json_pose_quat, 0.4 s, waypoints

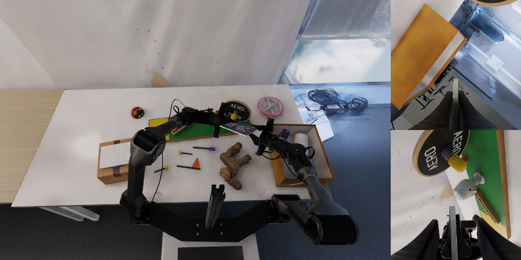R 284 -199 225, 76 45 -46, -60 22 -77, 38. L 341 -123 209, 4 -96 -29, 59 -22 78, 5. Camera -196 46 966, 55 1 -84, 0 -100 -1
{"right": {"position": [0.284, -0.199, 0.225], "rotation": [0.501, -0.610, 0.600, -0.134], "gripper": 0.038}, "left": {"position": [0.341, -0.123, 0.209], "rotation": [0.569, 0.761, 0.261, -0.170], "gripper": 0.005}}

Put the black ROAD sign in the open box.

{"right": {"position": [0.290, -0.201, 0.225], "rotation": [0.497, -0.609, 0.601, -0.141], "gripper": 0.000}, "left": {"position": [0.341, -0.123, 0.208], "rotation": [0.568, 0.763, 0.257, -0.170], "gripper": 0.000}}
